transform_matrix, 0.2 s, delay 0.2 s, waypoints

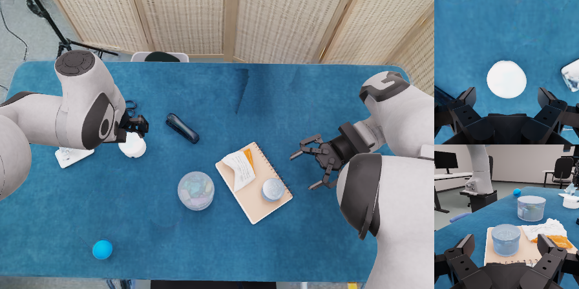R 445 -258 93, -45 87 -20, 89 46 0, 85. L 547 227 106, 0 1 -100, -1 100 1, 85. Camera 212 -27 884, 37 0 -93, 1 -100 1
right matrix: -0.092 0.887 -0.452 0.445 0.180 0.461 0.869 -0.258 0.979 -0.001 -0.203 0.093; gripper: 0.085
left matrix: -1.000 -0.012 0.002 0.547 -0.012 1.000 0.006 0.227 -0.002 0.006 -1.000 0.106; gripper: 0.085

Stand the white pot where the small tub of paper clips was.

right matrix: -0.095 0.887 -0.452 0.445 0.184 0.462 0.868 -0.258 0.978 -0.001 -0.207 0.093
left matrix: -1.000 -0.004 -0.004 0.545 -0.004 1.000 0.002 0.227 0.004 0.002 -1.000 0.121
